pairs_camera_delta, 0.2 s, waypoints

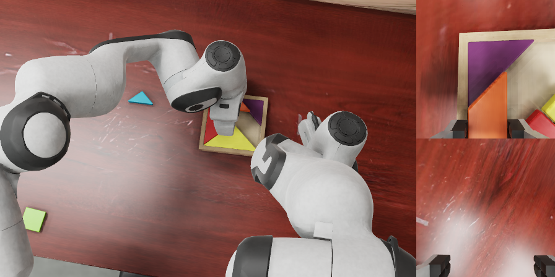R 241 74 1167, -1 33 95, 24 92 -31, 76. L 57 -91 1301, 10 26 96, -12 96 -25, 33. Camera 1226, 0 -33 -94

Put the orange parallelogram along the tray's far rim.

R: position x=+0 y=+0 z=+0 grip=-1 | L: position x=-4 y=-2 z=+1 rotation rx=+0.0 ry=+0.1 rz=+0.1 grip=-6
